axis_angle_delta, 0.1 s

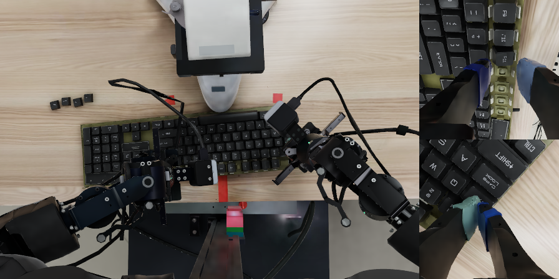R 198 -134 39, 20 18 -96, 70 -71 2, 0. L 140 104 50, 4 -3 -100, -100 -7 -3, 21. Camera 147 -7 853, 7 4 -100, -1 -100 -4

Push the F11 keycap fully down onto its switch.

left position: 0.1 0.0 0.1; rotation: -0.41 -0.74 -0.53 0.2; gripper: 2.0
